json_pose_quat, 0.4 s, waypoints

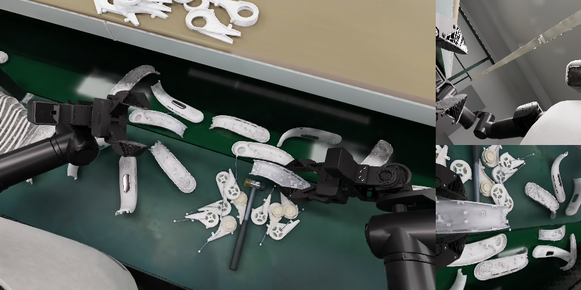R 387 -305 101, 7 68 -73, 100 -2 7, 49. L 302 -16 362, -17 -83 53, -84 -16 -52, 63. Camera 146 -204 759, 38 13 -91, 33 -95 0
{"right": {"position": [0.387, -0.305, 0.101], "rotation": [0.235, -0.655, -0.659, -0.286], "gripper": 0.049}, "left": {"position": [0.302, -0.016, 0.362], "rotation": [0.464, 0.168, -0.455, 0.742], "gripper": 0.063}}

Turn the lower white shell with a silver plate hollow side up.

{"right": {"position": [0.378, -0.491, 0.070], "rotation": [0.102, -0.781, -0.600, -0.139], "gripper": 0.036}, "left": {"position": [0.302, -0.016, 0.363], "rotation": [0.464, 0.168, -0.455, 0.741]}}
